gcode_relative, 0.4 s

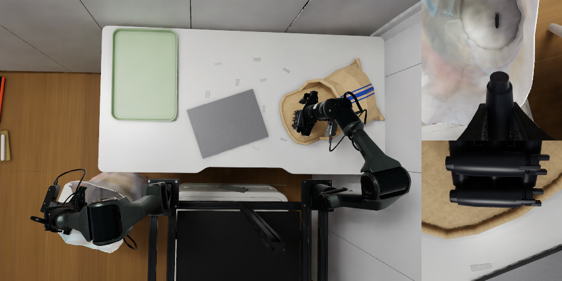R 301 -212 101, 3 12 -99, -98 20 0, 99. L -57 601 84, -8 8 -99, 96 -26 -10, 13. Camera 160 190 1116, 4 -6 -100, 2 -100 6

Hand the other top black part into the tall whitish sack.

T1 G91 G1 X1.1 Y-5.9 Z-2.8 A-0.2 B-0.1 C-0.5 S99.6
T2 G91 G1 X-16.9 Y4.6 Z-2.6 A0.2 B0.4 C0.8 S0.0
